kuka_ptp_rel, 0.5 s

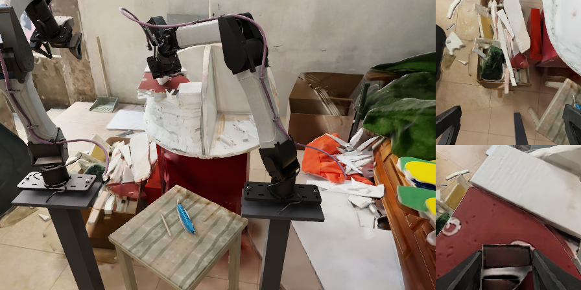R joints 51 118 104 -28 21 10, 405 89 809, 72 31 -63, 47 -88 11, 42. L joints 14 75 92 -78 5 11, 281 363 900, 48 3 -87, 2 -100 -2, 90. Camera -647 -187 1158, 85 6 -52, 7 -100 0

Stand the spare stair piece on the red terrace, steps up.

R: PTP_REL {A1 0.09, A2 -0.07, A3 0.40, A4 -0.70, A5 0.07, A6 -0.03}
R: GRIP(59.7)
